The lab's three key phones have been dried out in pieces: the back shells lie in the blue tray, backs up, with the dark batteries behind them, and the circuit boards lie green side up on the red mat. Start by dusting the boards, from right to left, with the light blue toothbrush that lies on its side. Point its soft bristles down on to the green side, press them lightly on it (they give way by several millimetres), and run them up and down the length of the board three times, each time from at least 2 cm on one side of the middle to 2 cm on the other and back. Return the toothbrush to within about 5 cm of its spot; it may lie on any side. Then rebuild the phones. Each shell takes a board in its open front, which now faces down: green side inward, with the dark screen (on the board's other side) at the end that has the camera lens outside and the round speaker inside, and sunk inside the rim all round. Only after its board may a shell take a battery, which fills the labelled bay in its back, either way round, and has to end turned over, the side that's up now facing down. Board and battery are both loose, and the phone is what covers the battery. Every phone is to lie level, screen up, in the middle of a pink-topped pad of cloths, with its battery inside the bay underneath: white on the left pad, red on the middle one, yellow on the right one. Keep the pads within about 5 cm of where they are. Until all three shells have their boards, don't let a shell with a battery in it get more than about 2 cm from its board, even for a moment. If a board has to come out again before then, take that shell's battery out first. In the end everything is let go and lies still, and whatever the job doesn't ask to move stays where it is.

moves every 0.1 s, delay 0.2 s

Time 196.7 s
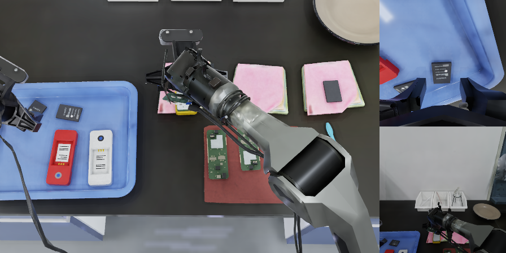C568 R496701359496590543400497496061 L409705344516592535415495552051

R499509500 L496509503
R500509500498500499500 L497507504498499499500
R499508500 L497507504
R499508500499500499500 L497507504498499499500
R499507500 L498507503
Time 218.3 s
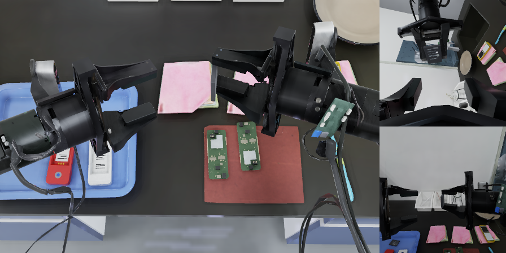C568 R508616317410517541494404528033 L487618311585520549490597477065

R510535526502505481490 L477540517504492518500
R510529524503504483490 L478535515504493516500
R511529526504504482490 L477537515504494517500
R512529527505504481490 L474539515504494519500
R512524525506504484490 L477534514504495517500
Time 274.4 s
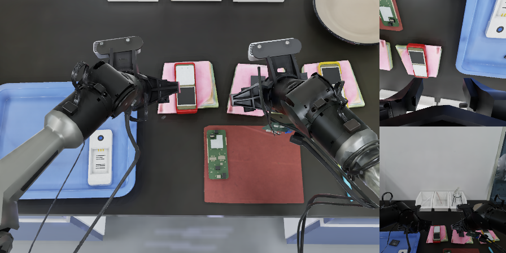C568 R534675341490584553401499484061 L475680340509589544401513495061

R464496523499503503500 L476512476503501500500
R464496522499504503500 L477515476503501500500
R463497520499504504500 L478519476
R463497518500504504500 L479523476
R462496517500504504500 L480525477
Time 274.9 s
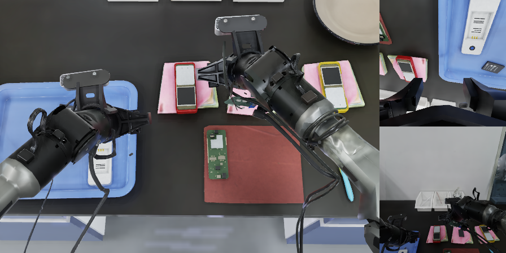C568 R518673351487583554401493487061 L463682326511587548401515495061

R461496515501504504500 L482530479498501501500
R463496513501504504500 L485532481497501502500
R467496510501503504500 L488532484496501503500
R475494508501503503500 L492528488496501503500
R488492504 L495527495494501503500
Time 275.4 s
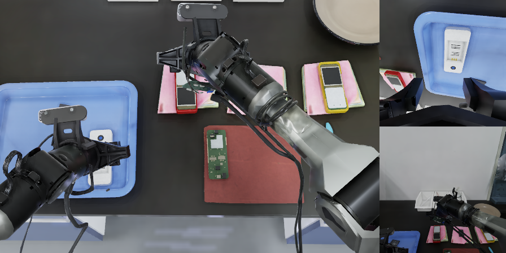C568 R501675358485582555401487492061 L454690315511587548401515495061

R497489501 L498526499493501504500
R502488500 L500526501492501504500
R503487500 L500527500492501505500
R504487500 L501526500492501504500
R503488500 L500524500493501504500
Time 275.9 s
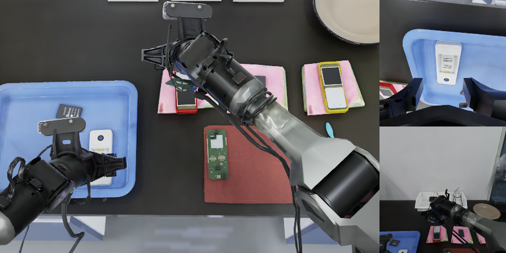C568 R495676360484582555401485494061 L452696312509589544401512494061

R503489500 L500523500493501504500
R502490500 L500523500493501504500
R501491500 L499523499493501504500
R501493500 L499520500494501503500
R500496500 L500517500495501503500
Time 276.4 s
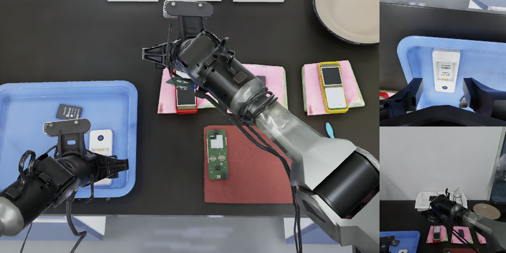C568 R496675360485582555401485495061 L452700311506592540401509494061

L500515500495501503500
L500515500495501503500
L499514500496501503500
L499514500496501503500
L500510501497501502500
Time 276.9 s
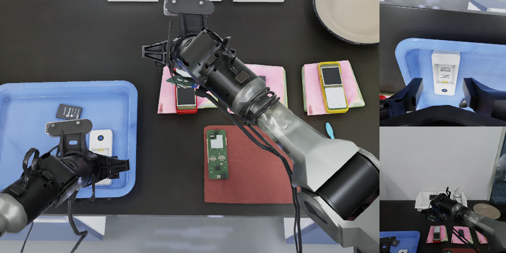C568 R496673360484582556401485495061 L452701311506592538401508494061

L500506501
L500503501
hold
hold
hold
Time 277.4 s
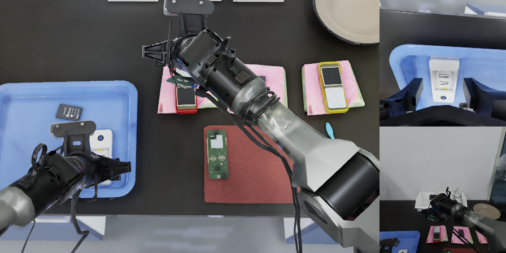C568 R496673360484581556401485495061 L451705311504594535400506495061

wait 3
R500516501497500498500
R500531501495500496500
R500544502493500494500
R501538501494500495500
R501540501494500494500
R501542500493500494500
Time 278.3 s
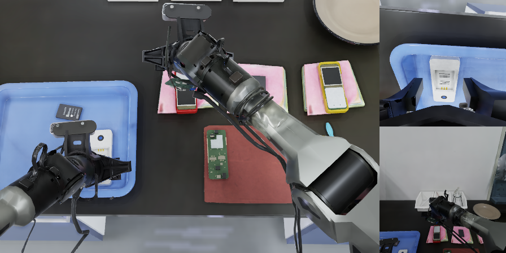C568 R496680360487584553401488495061 L452705311504594535400506495061

R501546500493500494500
R501536500494500495500
R500530500495500496500 L500505500498500501500
R500525500496500497500 L500509500496500502500
R501523499496500497500 L500511499496500502500
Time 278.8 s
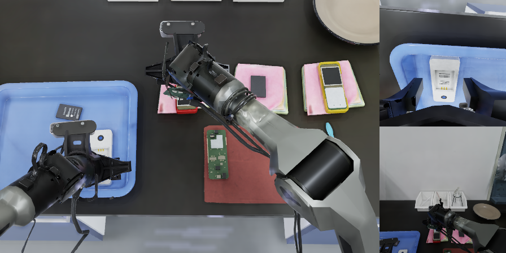C568 R496695360493589546400495495061 L452705311504594535400506495061

R501519498497500498500 L500509499497499502500
R501516499497500498500 L500508499497499501500
R500515499498501498500 L500507499497499501500
R500515499498501498500 L500507499497499501500
R501514498 L500507498497500501500
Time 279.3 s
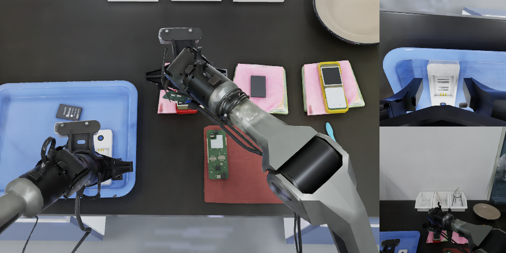C568 R496701361496590543400498495061 L451708311501595531400503495061

R501512498498500499500 L500506498
R501512498497501499500 L500505498498500501500
R501513499497501499500 L501504499498499501500
R501511498 L500503498
R502508497 L500502498
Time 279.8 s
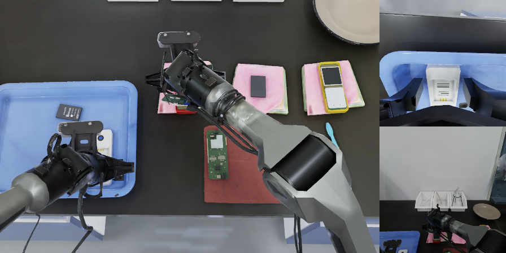C568 R496705361497591542400499495061 L451710311500596528400501496061

R502505497 L499501497
R502505497 L499501497
R502505497 L499500497
R502504498 L499500497
R502504498 L499500498
R502503498 L499500498
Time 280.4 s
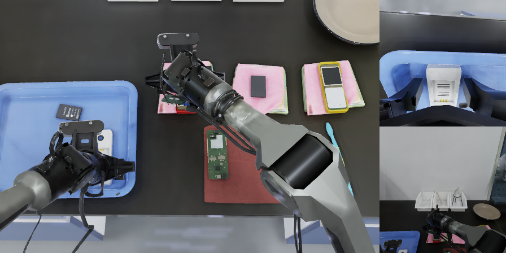C568 R496706361498591541400500495061 L451711312500596528400501495061

R502502499 L499500498
R502502499 L500500498
R502501499
R502501499
R502501500
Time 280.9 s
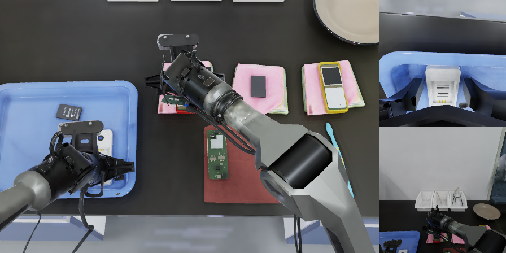C568 R496707360498591541400500495061 L451711311499596527400501494061

hold
R501501500500500500460 L500500500500500500460
R501501500500500500460 L500500500500500499460
R500500500500500500460 L500500500500500499460
R500500500500500500460 L500500500500500500460
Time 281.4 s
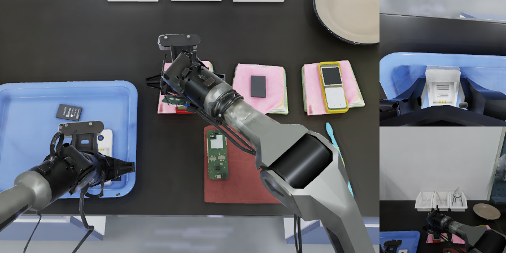C568 R496707360498592540400500496048 L451711311499596527400501494048

R500500500500500500460 L500500500500500500460
hold
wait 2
R504478501503500503490 L501481502507500496490
R508456502507500505490 L502462504514500492490
R520454505508501505490 L504456503515498489490
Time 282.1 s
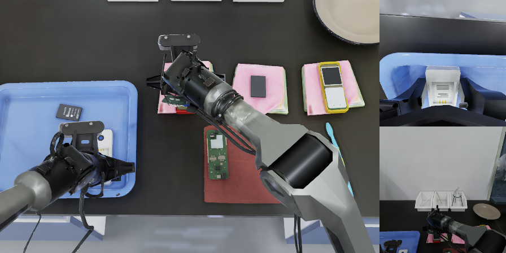C568 R496707360498592540400500496048 L451710311499596528400501495047

R528456509508502506490 L505460501513497489490
R535466511508502505490 L506466500510496489490
R525478510506500503490 L505479500506498492490
R525485508505500502490 L509482501503497491490
R528489506505500502490 L513481502502496489490
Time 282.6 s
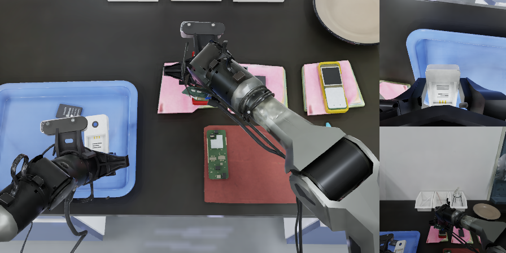C568 R508695361496590544400496500048 L453695312511589544402516493047

R535490505505500502490 L516475503503495486490
R525490506505500502490 L514479505503496489490
R525492505505500501490 L516479506502496488490
R527495502504500501490 L519478506501496487490
R534498500504501501490 L522475507501496484490
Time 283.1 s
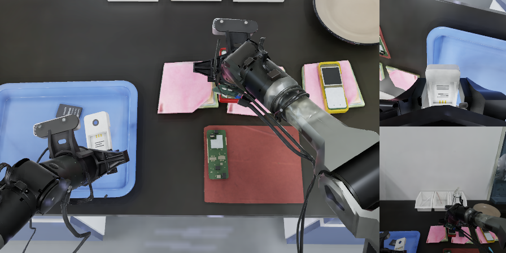C568 R521694361498589546400496503048 L457688310520587545405529486047

R525497503504500501490 L518480507502497488490
R520507503502500500490 L520478507501497487490
R517518502499499499490 L523475507500496485490
R517523500498499499490 L525473507499496484490
R511516502 L529468507499496481490
